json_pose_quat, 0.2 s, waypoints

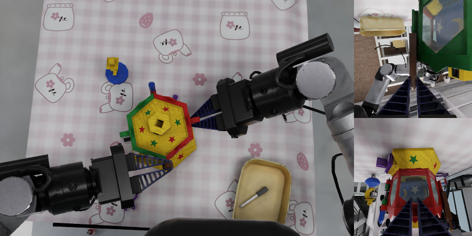R 340 -17 113, -17 75 -64, -97 -22 0, 11. L 238 37 171, 26 -93 -26, 97 24 10, 12. Camera 162 15 968, 21 1 -98, 3 -100 0
{"right": {"position": [0.340, -0.017, 0.113], "rotation": [0.263, -0.708, 0.565, 0.332], "gripper": 0.011}, "left": {"position": [0.238, 0.037, 0.171], "rotation": [0.504, 0.512, 0.605, -0.344], "gripper": 0.012}}

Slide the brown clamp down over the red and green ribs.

{"right": {"rotation": [0.262, -0.708, 0.565, 0.332], "gripper": 0.000}, "left": {"position": [0.240, 0.038, 0.158], "rotation": [0.500, 0.513, 0.606, -0.346], "gripper": 0.000}}
